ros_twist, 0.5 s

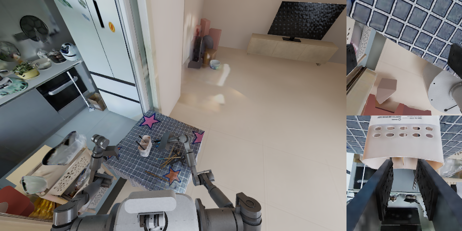R 599 77 174, 26 77 -58, -96 29 -4, 24. L 478 435 160, 0 0 -100, -1 -100 0, 94. Camera -47 -66 1257, 67 -3 -74, -5 -100 -1

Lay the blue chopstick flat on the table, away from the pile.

right_twist: {linear: {x: -0.131, y: -0.162, z: -0.113}, angular: {x: -1.17, y: 0.20, z: 0.39}}
right_gripper: {position: 0.022}
left_twist: {linear: {x: 0.000, y: 0.000, z: 0.000}, angular: {x: 0.00, y: 0.00, z: 0.00}}
left_gripper: {position: 0.094}
